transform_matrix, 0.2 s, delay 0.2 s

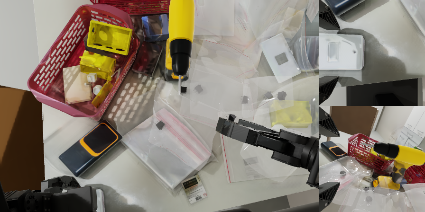R 302 -82 177, 53 70 -48, 10 -61 -79, 86. L 184 254 17, -2 -27 -96, -100 -1 2, 86. Camera 147 73 846, 30 -4 -95, -12 -99 0
right matrix: 0.844 0.103 0.526 0.302 -0.364 -0.609 0.705 -0.082 0.393 -0.787 -0.476 0.177; gripper: 0.086
left matrix: 0.011 -1.000 -0.018 0.184 -0.964 -0.006 -0.267 0.254 0.267 0.020 -0.963 0.017; gripper: 0.086

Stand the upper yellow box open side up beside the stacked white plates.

right matrix: 0.844 0.104 0.526 0.302 -0.364 -0.610 0.704 -0.082 0.394 -0.786 -0.477 0.176
left matrix: -0.015 -1.000 0.011 0.207 -0.961 0.011 -0.275 0.252 0.274 -0.015 -0.961 0.065; gripper: 0.088
